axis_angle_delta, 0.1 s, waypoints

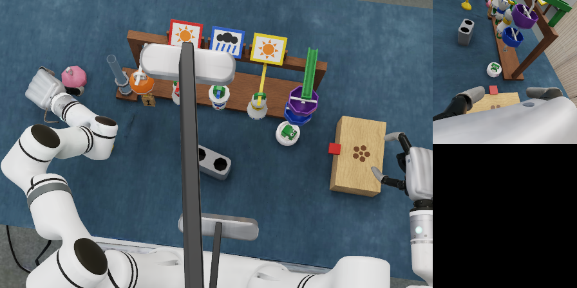R 309 -324 238, 44 69 -57, 89 -25 39, 60, tips -4 83 137, -15 134 153, -14 79 81, -30 80 71, -46 83 61. L 471 442 46, 60 -24 -76, 36 93 0, 79, tips 4 72 140, 17 144 150, 18 80 81, 34 81 71, 54 79 71. Camera -4 -1 1354, 26 3 -97, 11 -99 0

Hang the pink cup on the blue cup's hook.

right position: 0.0 0.0 -0.1; rotation: 0.74 0.46 0.50 0.5; gripper: 5.8; thumb: 0.0 0.0 0.0; index: 0.0 0.0 0.0
left position: 0.4 -0.2 -0.6; rotation: -0.24 0.58 -0.78 0.2; gripper: 8.5; thumb: 0.0 0.1 0.0; index: 0.0 -0.1 0.0
